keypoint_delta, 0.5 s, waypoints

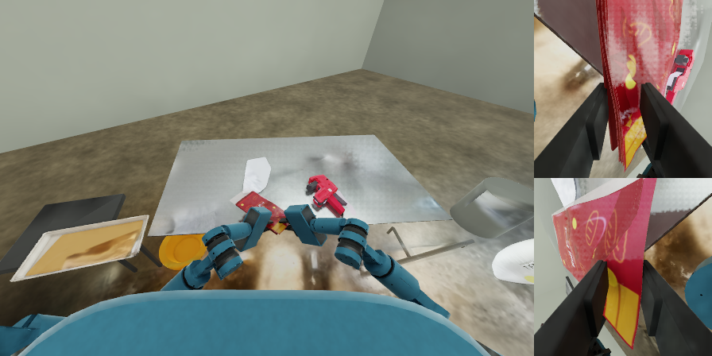R 76 625 381, -54 70 46, 53 71 -47, 23. L 11 626 377, 46 71 54, 44 -71 55, 24. Base. Head 0 45. Camera 709, 1 70 71, 100 -1 0

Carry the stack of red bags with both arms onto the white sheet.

R500500500513516490488483511 L500500500489517486511483513 B522506500 E500499
